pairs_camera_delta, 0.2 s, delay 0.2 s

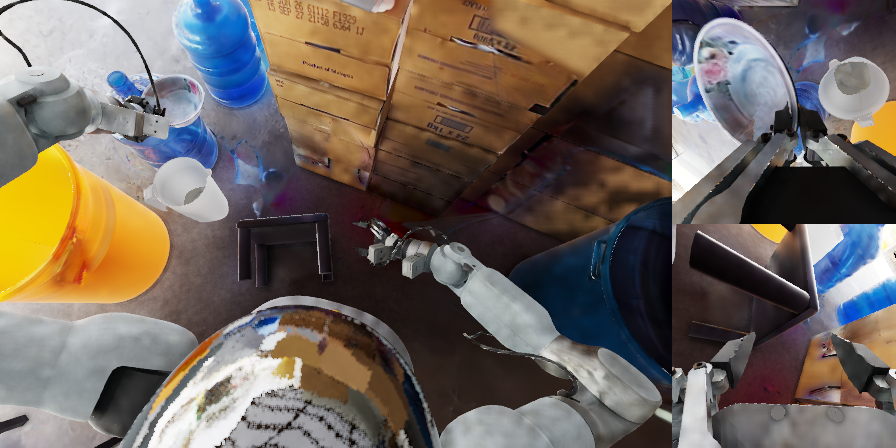R 53 34 965, -76 -21 61, -2 -94 -35, 77. L -410 -240 783, 6 -21 98, -27 94 22, 9. Camera 1228, 0 -28 -96

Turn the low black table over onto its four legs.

R: position x=-76 y=-40 z=-14 rotation rx=-22.4 ry=+8.4 rz=-1.7 grip=+1 | L: position x=+0 y=+0 z=+0 grip=-9
